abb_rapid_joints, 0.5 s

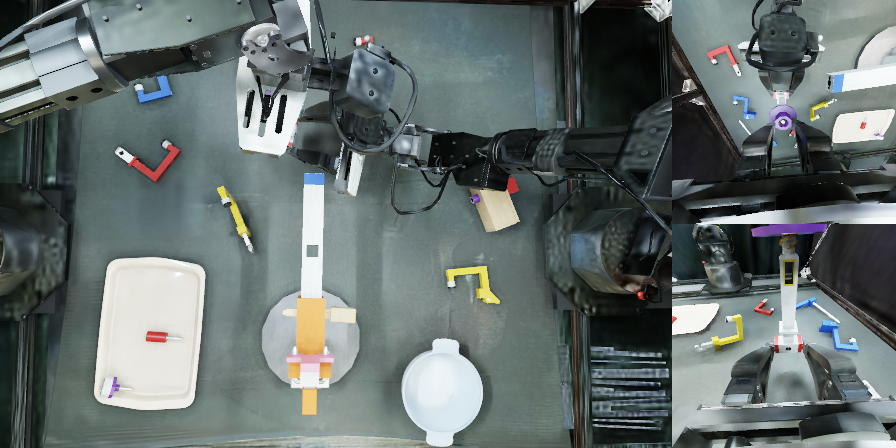R joints -25 25 37 -17 -48 8, 171 29 68, 18 95 -27, 98 -18 1, 39. L joints 21 20 -22 0 88 29, 170 41 198, 2 -4 -100, -99 16 -2, 23. Camera -3 -2 699, 7 -5 -100, 0 -100 5
T_ROB_R: MoveAbsJ [-25.0,24.7,37.4,-17.3,-48.3,7.6], vmax, fine, tool0;
T_ROB_R: g_MoveTo 39.2;
T_ROB_L: MoveAbsJ [21.1,19.7,-22.2,-0.2,88.3,29.2], vmax, fine, tool0;
T_ROB_L: g_MoveTo 23.5;

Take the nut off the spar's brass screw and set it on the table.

T_ROB_R: MoveAbsJ [-25.0,24.9,37.5,-17.1,-48.4,7.4], vmax, fine, tool0;
T_ROB_R: g_MoveTo 0.0;
T_ROB_L: MoveAbsJ [22.3,20.6,-23.2,-0.6,88.3,-18.0], vmax, fine, tool0;
T_ROB_L: g_MoveTo 0.0;
